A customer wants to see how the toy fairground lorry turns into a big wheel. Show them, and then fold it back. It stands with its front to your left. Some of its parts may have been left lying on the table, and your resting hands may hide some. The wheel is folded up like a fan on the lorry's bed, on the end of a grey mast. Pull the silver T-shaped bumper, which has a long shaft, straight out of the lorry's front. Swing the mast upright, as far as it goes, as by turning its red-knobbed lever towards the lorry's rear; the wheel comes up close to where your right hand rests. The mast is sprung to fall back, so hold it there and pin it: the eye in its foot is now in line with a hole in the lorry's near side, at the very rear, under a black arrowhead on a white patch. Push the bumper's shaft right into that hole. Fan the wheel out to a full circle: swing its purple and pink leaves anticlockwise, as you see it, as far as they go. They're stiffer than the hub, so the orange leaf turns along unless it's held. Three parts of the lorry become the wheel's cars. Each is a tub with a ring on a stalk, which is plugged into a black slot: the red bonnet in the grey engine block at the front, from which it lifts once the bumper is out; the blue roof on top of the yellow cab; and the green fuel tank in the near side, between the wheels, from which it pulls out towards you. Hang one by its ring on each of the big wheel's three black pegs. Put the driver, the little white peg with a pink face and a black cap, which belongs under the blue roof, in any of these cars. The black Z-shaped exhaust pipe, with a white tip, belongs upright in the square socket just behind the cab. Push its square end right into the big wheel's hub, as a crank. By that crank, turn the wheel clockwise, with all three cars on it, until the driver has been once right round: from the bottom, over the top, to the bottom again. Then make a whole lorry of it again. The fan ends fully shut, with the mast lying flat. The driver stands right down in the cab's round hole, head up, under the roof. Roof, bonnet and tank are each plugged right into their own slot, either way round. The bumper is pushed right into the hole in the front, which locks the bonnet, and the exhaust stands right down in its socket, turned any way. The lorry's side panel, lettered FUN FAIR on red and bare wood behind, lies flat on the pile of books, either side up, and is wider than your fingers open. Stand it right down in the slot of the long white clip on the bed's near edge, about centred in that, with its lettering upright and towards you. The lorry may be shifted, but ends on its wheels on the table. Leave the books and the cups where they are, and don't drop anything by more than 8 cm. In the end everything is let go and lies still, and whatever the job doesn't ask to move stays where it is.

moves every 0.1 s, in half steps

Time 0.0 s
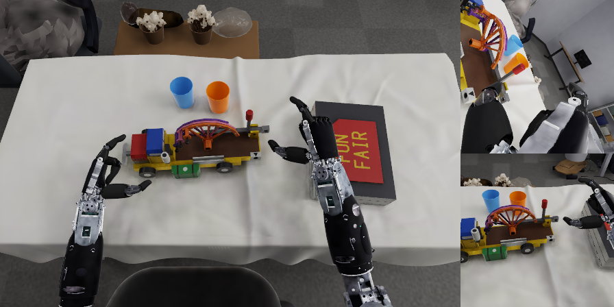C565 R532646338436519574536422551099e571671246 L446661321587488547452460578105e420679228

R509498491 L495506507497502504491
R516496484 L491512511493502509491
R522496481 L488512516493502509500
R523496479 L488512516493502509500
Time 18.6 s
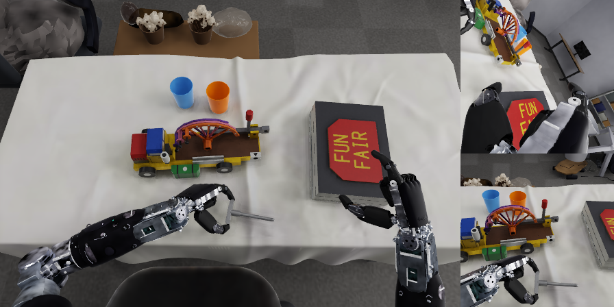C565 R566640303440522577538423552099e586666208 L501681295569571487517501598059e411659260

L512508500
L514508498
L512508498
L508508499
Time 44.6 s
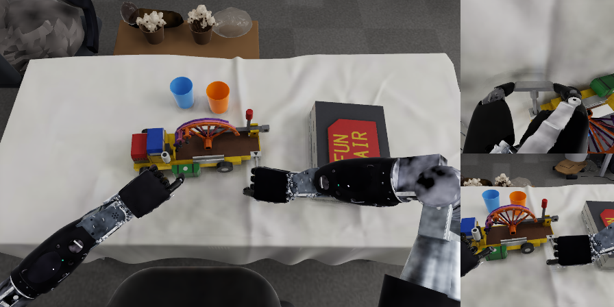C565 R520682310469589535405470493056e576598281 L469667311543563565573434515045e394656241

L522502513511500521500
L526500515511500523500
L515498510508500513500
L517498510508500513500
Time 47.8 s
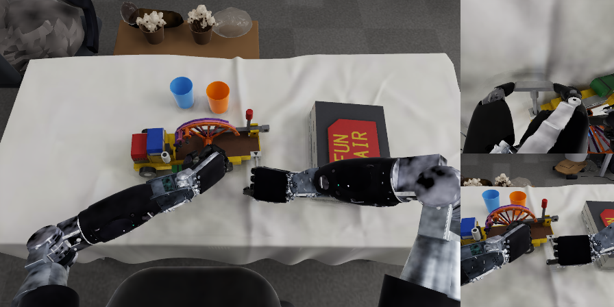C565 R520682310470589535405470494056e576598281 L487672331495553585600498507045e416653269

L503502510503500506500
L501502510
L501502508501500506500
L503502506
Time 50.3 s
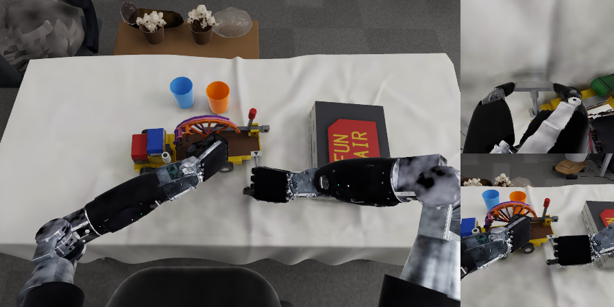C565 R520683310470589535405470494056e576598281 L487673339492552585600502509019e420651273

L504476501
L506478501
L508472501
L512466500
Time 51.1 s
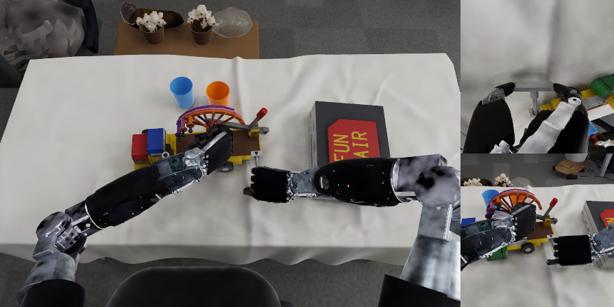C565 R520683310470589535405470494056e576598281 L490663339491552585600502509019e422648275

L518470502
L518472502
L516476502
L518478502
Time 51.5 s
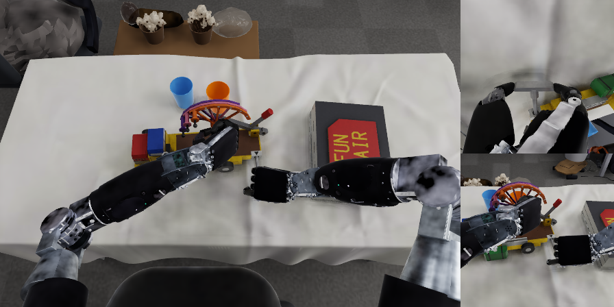C565 R520683310470589535405470494056e577598281 L493658340492551585600502509019e425647277

L520478501
L522476501
L523478503
L520480501
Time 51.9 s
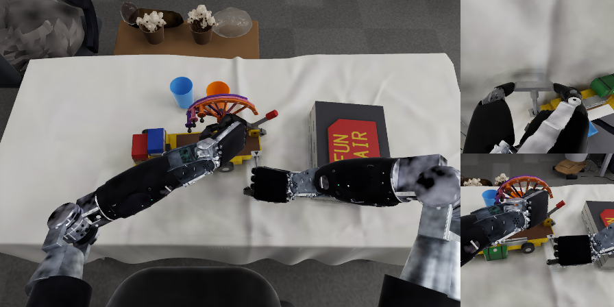C565 R520683310470589535405470494056e577598281 L497653340492551585600501509019e428645279

L522484501
L525484503
L527484502
L525486503
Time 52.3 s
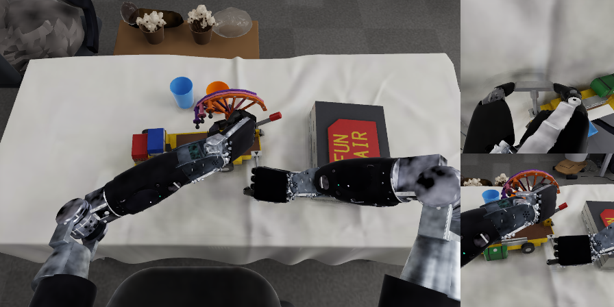C565 R520683310470589535405470494056e577598281 L502650341492551586600501509019e433644281

L522488501
L522490501
L522492501
L522494501
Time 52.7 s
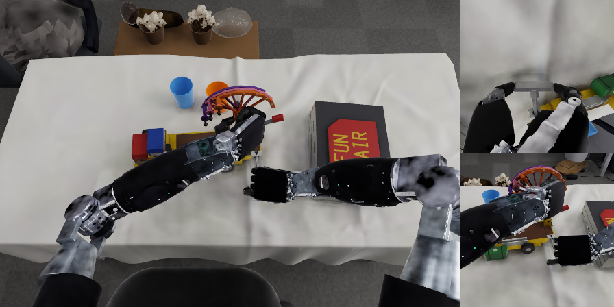C565 R520683310470589535405470494056e577598281 L507648341492551586600501509019e437642282

L520494501
L518496502
L516496500
L514496500
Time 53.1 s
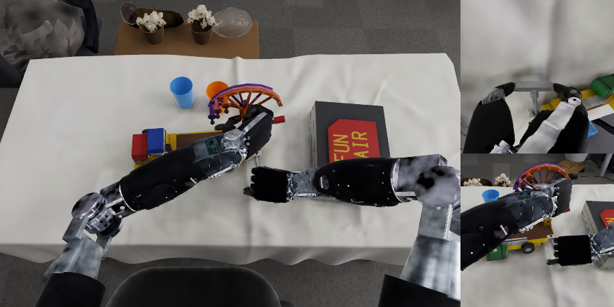C565 R520683310470589535405470494056e577598281 L510647341492551586600501509019e440641283

L508498501
L508498501
L510500501
L510500501
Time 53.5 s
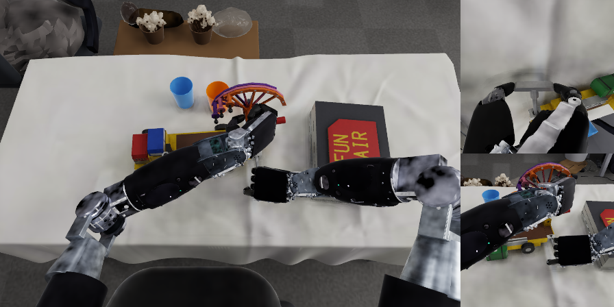C565 R520683310470589535405470494056e577598281 L512646342492551586600501509019e442641283

L510498501
L510500501
L510500501
L510500501
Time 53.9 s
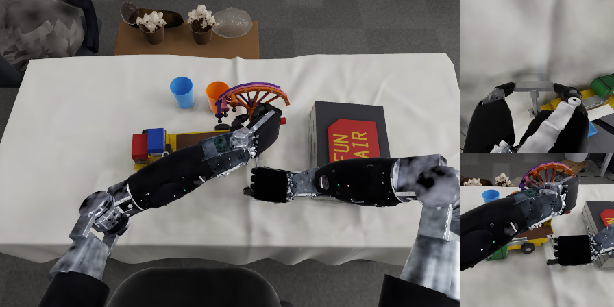C565 R520683310470589535405470494056e577598281 L514646342492551586600501509019e444640283

L508500501
L508500499
L508500499
L510500501
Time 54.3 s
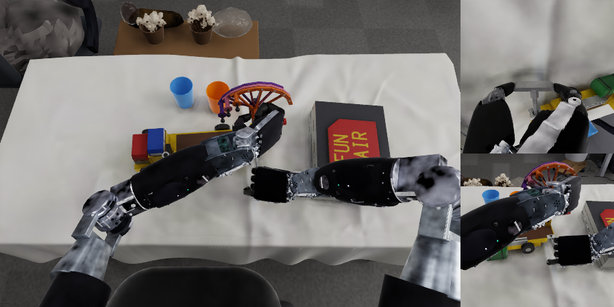C565 R520683310470589535405470494056e577598281 L516646342492551586600501509019e446640283

L510500501
L510500501
L506500499e510508497
Le506510497
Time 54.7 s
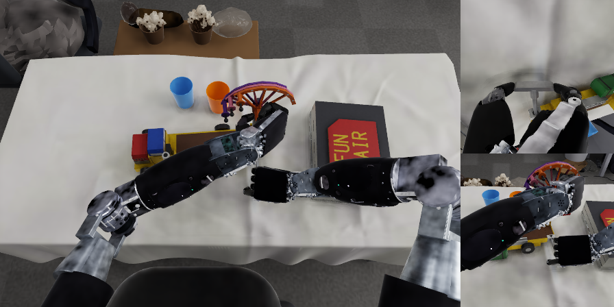C565 R520683310470589535405470494056e577598281 L517646342492551586600501509019e447640283

hold
hold
hold
R504500503498496500490 L502504500
R509500505498490500490 L504506501
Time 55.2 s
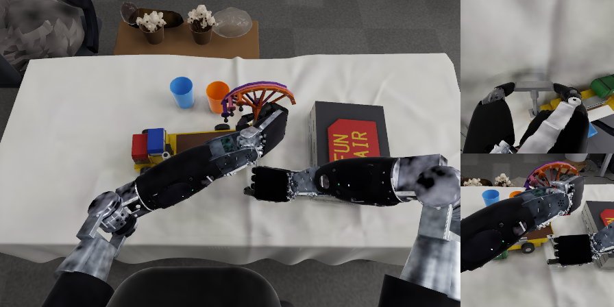C565 R521683310469589533405470492056e576598281 L517646342492551586600501509019e448640283

R505500509498492500490 L504504501
R502500512 L500504500
R500500512 L498504500
R499500510 L500504500
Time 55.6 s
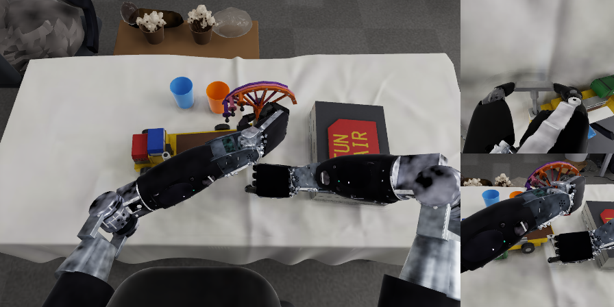C565 R521683312468589531405470490056e576598281 L518646342492551586600501509019e448640283

R500500512 L498504500
R500500514 L498504500
R500500516 L500504500
R500498516
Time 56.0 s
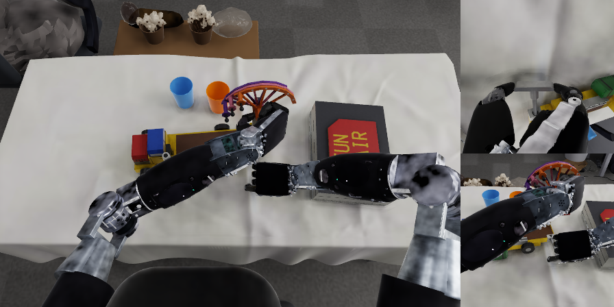C565 R521683313468590530405470489056e575599281 L517646342492551586600501509019e448640283

R500498516 L502504500
R500498518 L502504498
R500498518 L502504498
R500498518 L502504498
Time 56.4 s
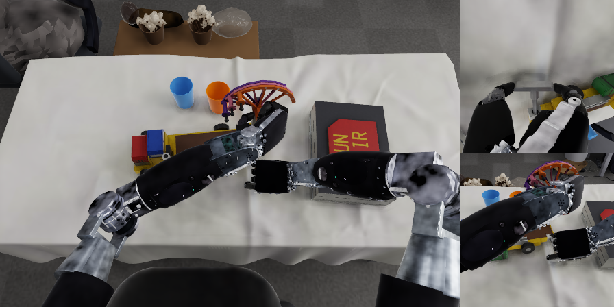C565 R521683314468590530405470489056e575599282 L517646343492551586600501509019e448640283

R500498518 L502504498
R500498518 L503504496
R502498514 L503504496
R502498512 L505504495
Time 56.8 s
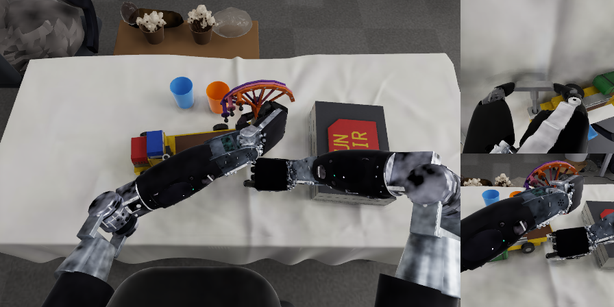C565 R520683315468590530405470489056e574599282 L517646343491551586600501510019e448640283

R501498510 L505504495
R501498510 L505504495
R501498510 L505504495
R503498510 L505504495
R503498510 L503504496
R501498510 L505504495
R501498510 L505504495
R501498510 L503504496
R503498510 L503504496
R503498510 L505504495
R501498510 L505504495
R501498510504502499525 L502506498
R501498510504502499525 L500506500
R504502499504502499516 L500506500
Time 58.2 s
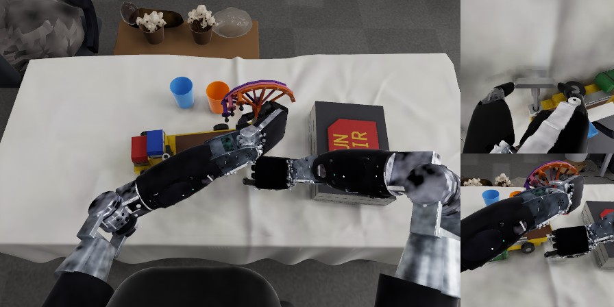C565 R520683316468589532405470489067e574599282 L517646343492551586600501509019e448640283

R505506479502498500505 L500506500
R504504481 L500506500
R506506481 L500506500
R507508475500498498500 L500506500
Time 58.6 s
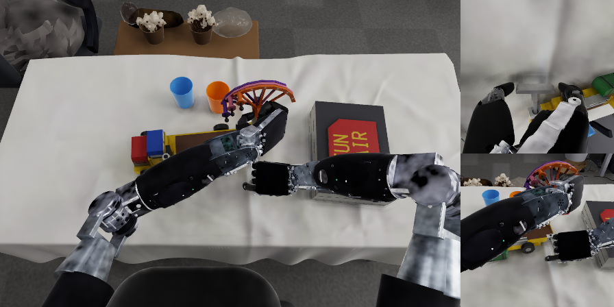C565 R521683313467588533405470488068e575599281 L517646343492551586600501509019e448640283

R505508479 L500506500
R507512477498496498500 L500506500
R508514469 L500506500
R508514471494498499500 L498506500
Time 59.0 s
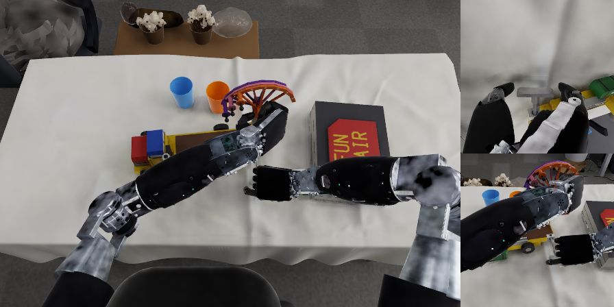C565 R521683311466587535406470486068e576599281 L517646343492551586600501509019e448640283

R507514477494498497460 L498506500
R508514481494498497460 L500506500
R502510486494498499460e508510499 L500506500
R500502498500498500470e508506497 L498506500
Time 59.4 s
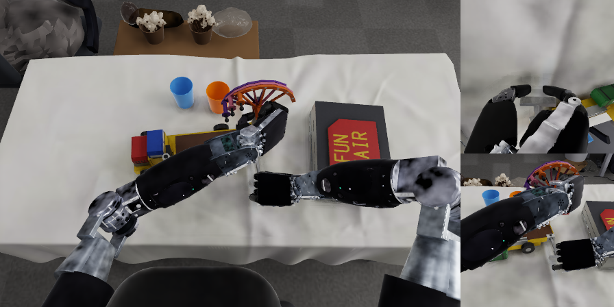C565 R522685308468589531405471486008e577599281 L517646343492551586600501508019e448640283

R500500500500500500487 L498506500
L500506500
L498506500
L498506500
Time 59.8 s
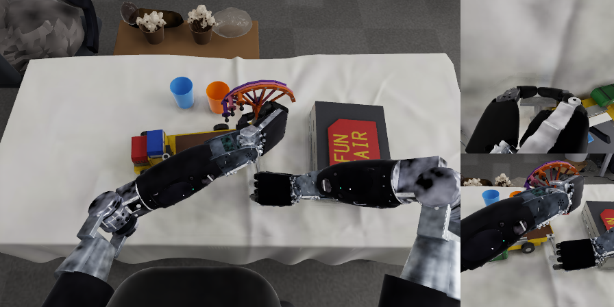C565 R522685308468589531405471486000e577600281 L517646343492551586600501508019e448640283

R499504508 L498506500
R498506516500500502500 L498506500
R496508519 L498506500
R497506510 L498506500
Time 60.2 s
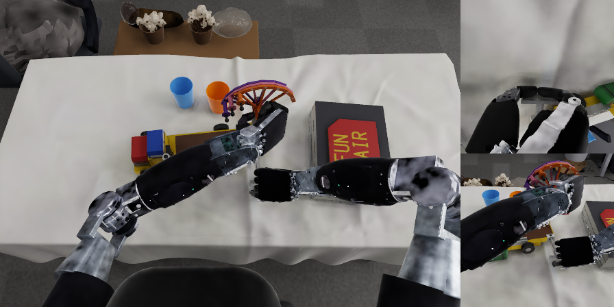C565 R522686311467589532406470486000e577601281 L517646343492551586600501508019e448640283

R495504509 L498506500
R496502513 L498506500
R496500513 L498506500
R497500510 L498506500
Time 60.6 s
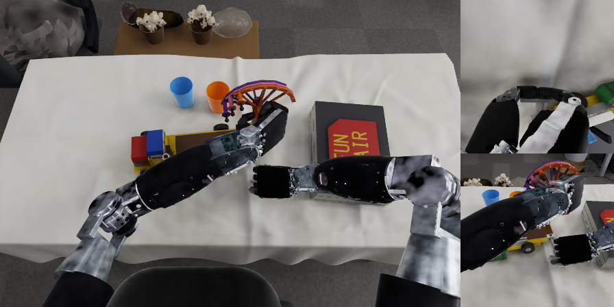C565 R522687312467589530406470486000e576602282 L517646343492551586600501508019e448640283

R496498515 L498506500
R496498517 L500506500
R496496519 L500506500e505510495
R496496519 L502504498e505510495
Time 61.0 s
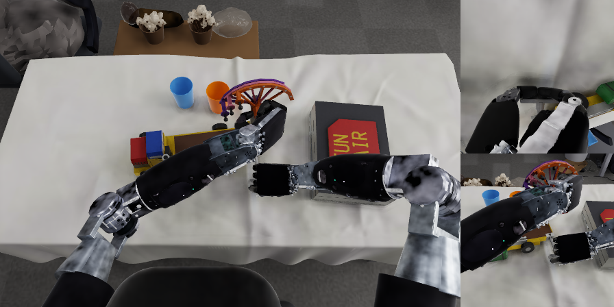C565 R522687314467590529406470486000e575602282 L516646344491550586600501510019e448641283

R496496519 L503506496
R495496521 L505506493
R495494521 L505506493
R495494521 L505506493
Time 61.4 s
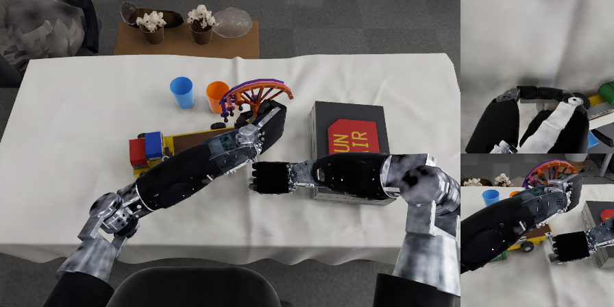C565 R522687315467590528406470485000e574603283 L516645344491550586600501510019e448641283

R495494523 L505508495
R495492525 L505508495
R494492527506504503500 L505508495
R494492529506504503500 L505508493
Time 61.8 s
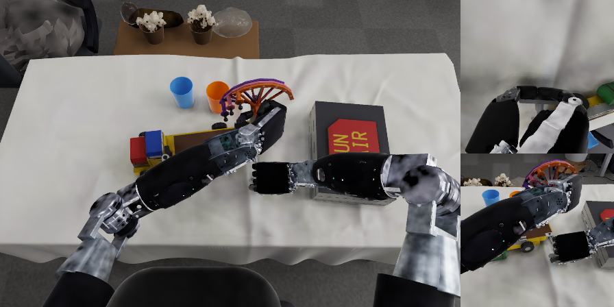C565 R521687314467590527406470485000e574603283 L516645344491550586600501510019e448641283

R500500500500500500500 L500500500500500500490
R500500500
R500504486
R501502494
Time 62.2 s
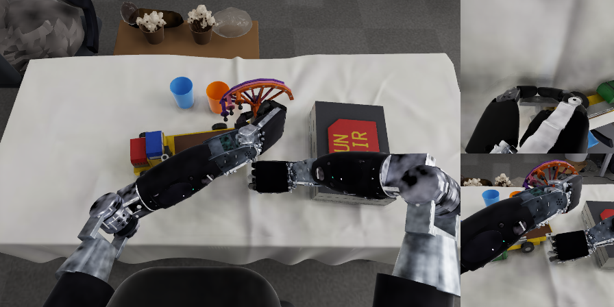C565 R521687315467590527406470485000e574603283 L516646344492550586600501509019e448641283

R501502494
hold
hold
R501500496502500502500 L500502500
R503500492506500501500 L498504502
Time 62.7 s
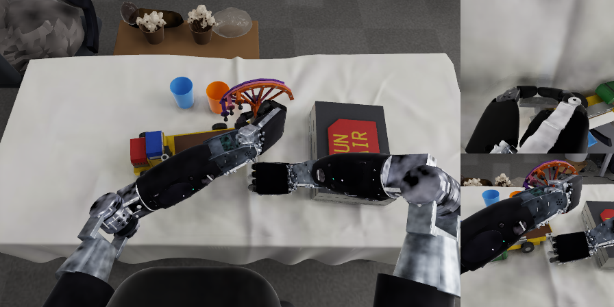C565 R521687314466590529406470485000e575602283 L516646344492550586600501509019e448641283

R503500492 L498506502
R501500496 L498506500
L498504500
L496504501
L496504501
L498504500
L498504500
L498504500
L498504500
L498504500
L498504502
L498504500
L498504500
L498504500
R499500506 L498506500
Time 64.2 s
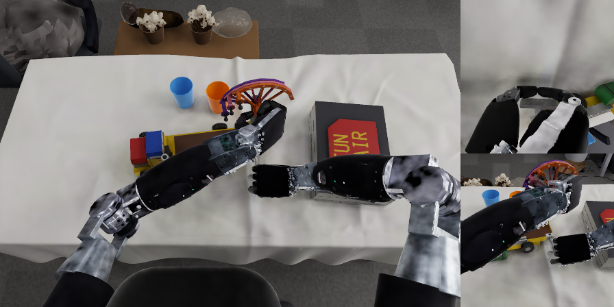C565 R521687313466589530406470484000e575602282 L517646344492550586600500509019e448641283

R497498510502500502500 L496508501
R497498510 L496508501
R495498509 L496508501
R497500506 L496508503
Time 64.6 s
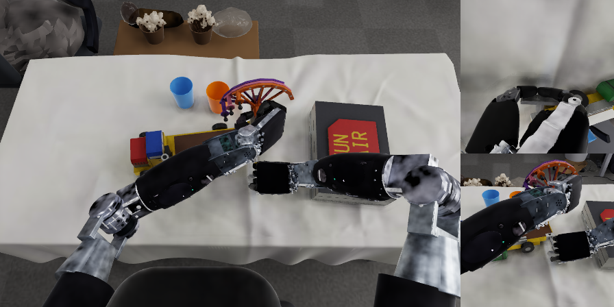C565 R522687315466589531406470484000e575602282 L516646344492550586600500509019e448642283

R495500507 L496508503
R495500507 L496508501
R495500507 L496508501
R495500509 L496508501
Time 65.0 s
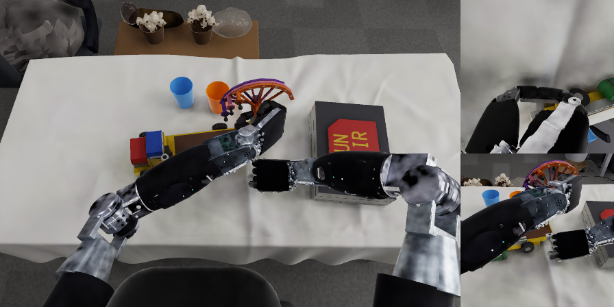C565 R521687316466589530406470484000e574603283 L517646344493550586600500509019e448642283

R495498509 L496508501
R493498511 L496508501
R494498515 L496508501
R494496517 L498508500
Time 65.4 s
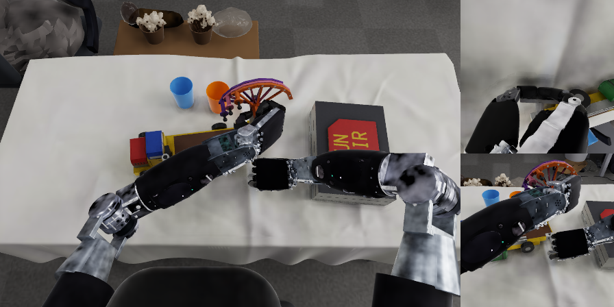C565 R521687317466590529406470484000e574603283 L516646344492550586600500510019e448642283

R492496517 L500508500
R492496519 L500506498
R495498509 L502506498
R495498505 L502506498
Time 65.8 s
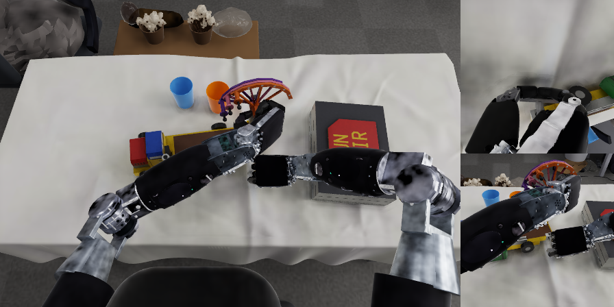C565 R521687319466589530406470484000e573603283 L516646344492550586600500510019e448642283

R495498505 L500506498
R495498505 L500506498
R495498505 L502506498
R495498505 L502506498
R495498505 L500506498
R495498505 L500506498
R495498505 L502506498
R495498505 L502506498
R495498505 L502506498
R495498505 L500506498
R495498505 L500506498
R496498501 L500506498
R497500496 L500506500
R499500494502498502500 L500506500
R501500492 L498508502500498502490
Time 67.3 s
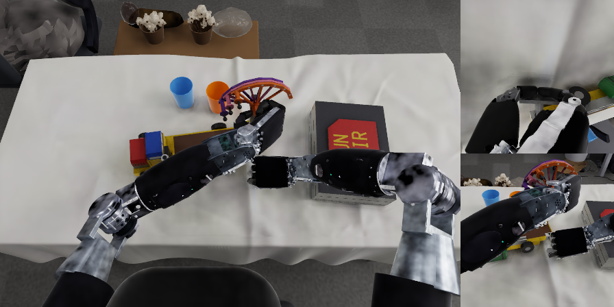C565 R521687318466589531406470483000e573603283 L516646344492549587600500509019e448642283

R499500496 L498508502
L498508500
L496508501
L496508501
L496508501
L496508501
L496508501
L496508501
L496508501
L496508501
L496508501
L496508501
L496508501
L496508501
R499500506 L496510501
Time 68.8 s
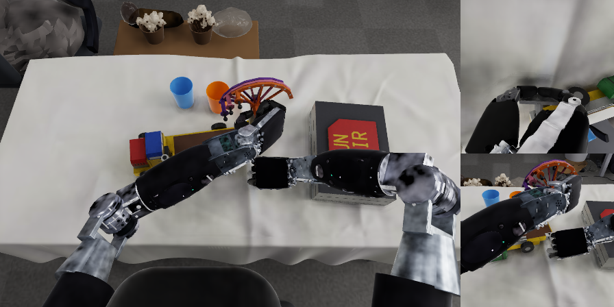C565 R521687318465589531406469483000e573603283 L516646344492549587600500510019e448642283

R498502512500500498500 L494512501
R495504511 L494514501
R496502513 L494514501
R497502510 L496512501
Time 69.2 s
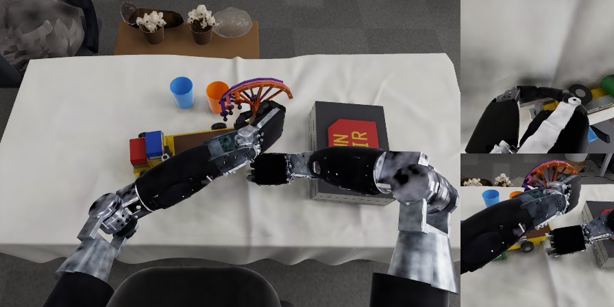C565 R520687321466589531406470483000e572604284 L516646344492549587600500510019e448642283

R497500510 L496512501
R497500510 L496512501
R497500510 L496510501
R497500508 L496510501
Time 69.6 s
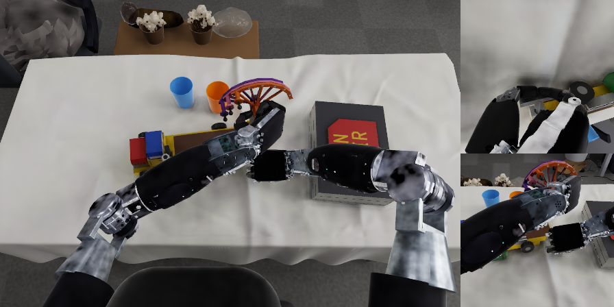C565 R520687323466589531406470483000e571605284 L516646344492549587600500510019e448642283

R497500508 L496510501
R497500508 L496510501
R497500506 L496510501
R497500506 L496510501
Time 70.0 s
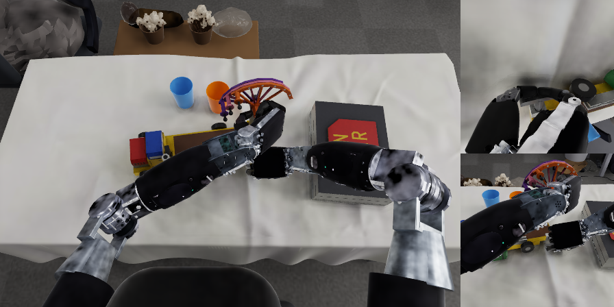C565 R520687325466589531406470483000e570605285 L516646344492549587600500510019e448642283

R497502506 L496510501
R495500509 L496510501
R495500509 L496510501
R497500506 L496510501
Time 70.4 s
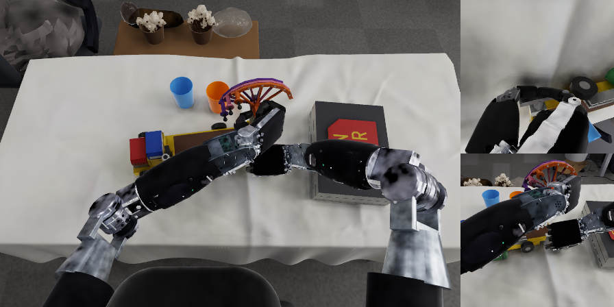C565 R520687326466589530406470483000e570606285 L516646344492549587600500510019e448642283

R499500504 L496510501
R499500504 L496510501
R499500504 L496510501
R499500504 L496510501
R499498504 L496510501
R499498504 L496510501
R499498504 L496510501
R498500502 L496510501
L496510501
R499498504 L496510501
R499498504 L496510501
R498500502 L496510501
R498500502 L496510501
R499498504 L496510501496500501524
R499498504 L496510501496500501524
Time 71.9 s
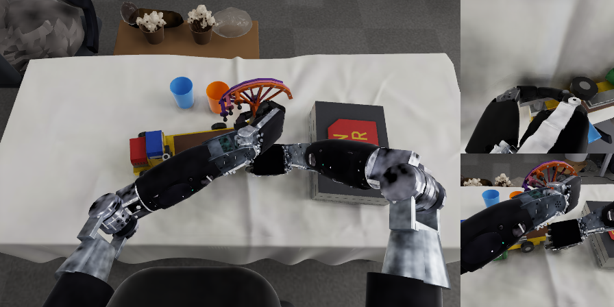C565 R520687326466589530406470483000e569606285 L516647344492550586600500510024e448642283

R498500502 L496510501498498500514
R498500502 L498496502502498500505
L500496502
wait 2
L501492490
